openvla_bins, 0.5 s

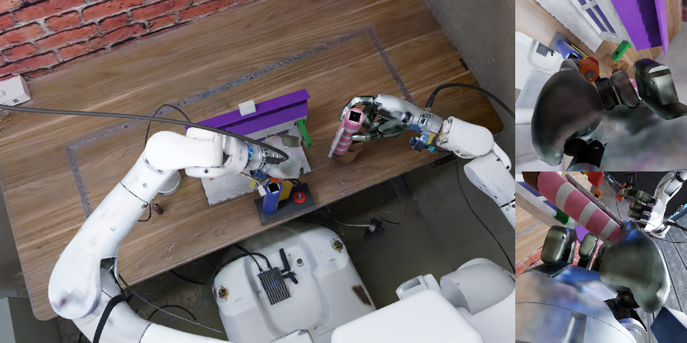R 210 -97 1075, -88 37 -31, 46 83 -32, 34, tips 42 -140 240, 41 -189 243, 32 -140 150, 53 -143 142, 67 -149 120. L 41 0 1079, -11 17 98, 95 -28 15, 39, tips -9 142 240, -8 193 238, 4 149 142, 22 153 132, 41 163 118. Camera 1357, 0 -30 -95

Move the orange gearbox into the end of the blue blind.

155 95 137 127 138 166 0 128 128 128 128 128 128 128 128 128 128 128 128 128 128 128 126 138 147 129 128 122 0 128 128 128 128 128 128 128 128 128 128 128 128 128 128 128
